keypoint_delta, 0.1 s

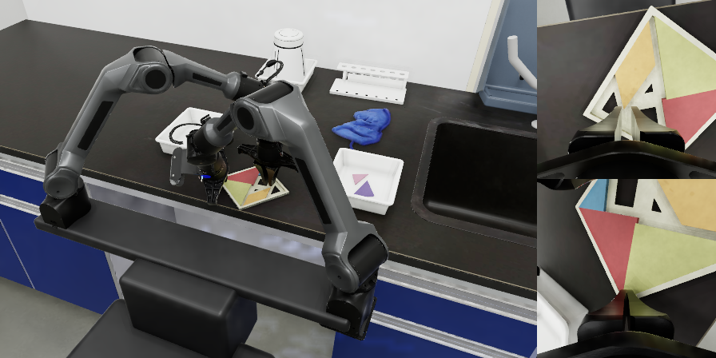R -119 709 898, 9 81 57, -7 58 -81, 0. L 2 698 881, 1 100 1, -87 1 49, 9. Camera 730, 0 62 78, 100 0 0

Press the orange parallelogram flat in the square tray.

R501502499500502498500502498 L504504508505500492491500506
